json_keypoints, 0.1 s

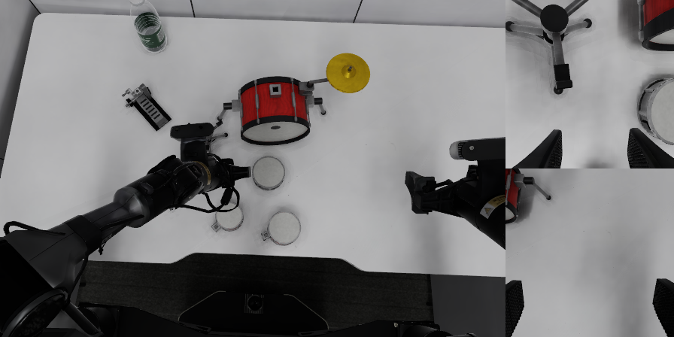R 268 -265 273, 56 11 -82, 16 -99 -2, 91. L 304 100 79, 32 -19 -93, 8 -97 22, 44. Camera 100 16 864, 27 2 -96, 6 -100 0
{"right": {"points": [200.7, -277.9, 371.7, 259.0, -209.8, 274.5, 277.4, -319.4, 272.3]}, "left": {"points": [265.8, 122.2, 190.4, 306.9, 68.4, 86.3, 301.9, 130.9, 71.9]}}

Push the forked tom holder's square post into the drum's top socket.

{"right": {"points": [200.6, -277.6, 371.8, 258.7, -209.4, 274.4, 277.0, -319.5, 272.2]}, "left": {"points": [269.9, 142.8, 182.9, 306.4, 106.9, 69.6, 290.7, 169.8, 63.3]}}
